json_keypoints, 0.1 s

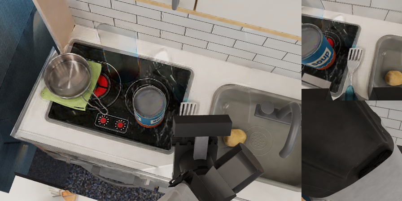R 298 -137 25, 65 26 -72, 30 -95 -8, 16. Camera 164 -102 814, 27 7 -96, 26 -97 0
{"arm": {"points": [220.5, -168.8, 111.1, 292.7, -119.9, 26.7, 303.4, -154.5, 23.6]}}

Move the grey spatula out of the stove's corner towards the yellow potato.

{"arm": {"points": [223.0, -169.3, 105.8, 301.5, -132.7, 22.3, 307.1, -151.9, 21.5]}}
